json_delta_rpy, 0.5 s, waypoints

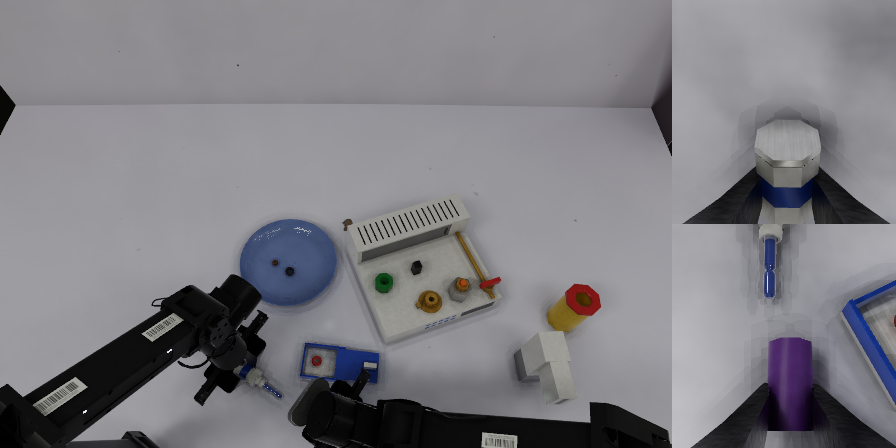R 104 36 27, 30 49 -82, 85 -53 -1, 24. L 167 160 20, -9 -17 -98, 85 -53 1, 28. Camera -45 -5 877, 52 2 -85, 2 -100 -1

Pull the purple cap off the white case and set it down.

{"right": {"position": {"x": -4.2, "y": -66.1, "z": -1.3}, "rotation": {"roll": 0.0, "pitch": -0.1, "yaw": -0.5}, "grip": 0.13}, "left": {"position": {"x": 0.5, "y": 2.9, "z": 0.2}, "rotation": {"roll": 0.6, "pitch": -0.3, "yaw": -0.3}, "grip": 0.18}}
